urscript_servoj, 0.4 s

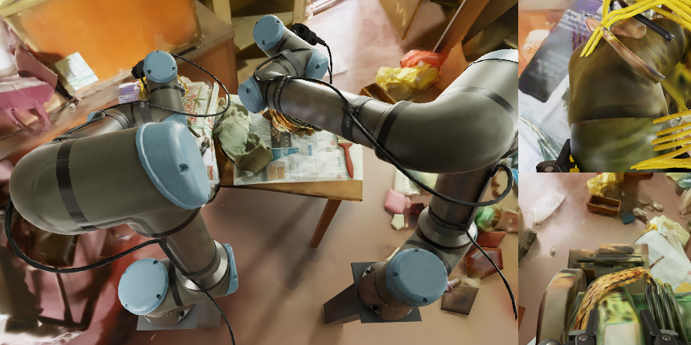R joints -48 -109 -93 -66 57 85, 640 -115 210, 39 -41 -82, -70 -71 2, 38. L joints -78 -96 -121 -27 101 -21, 568 348 166, 41 28 -87, 58 -81 0, 77. Camera -124 36 931, 49 0 -87, -3 -100 -2
servoj([-0.8456, -1.8941, -1.6309, -1.1495, 0.9870, 1.4823]) # right
rq_move(143) # right
servoj([-1.3584, -1.6763, -2.1144, -0.4669, 1.7698, -0.3622]) # left
rq_move(30) # left

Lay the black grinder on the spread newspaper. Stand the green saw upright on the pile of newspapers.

servoj([-0.8451, -1.8721, -1.6002, -1.1858, 0.9838, 1.4843]) # right
rq_move(254) # right
servoj([-1.3541, -1.6452, -2.0974, -0.5145, 1.7680, -0.3583]) # left
rq_move(149) # left
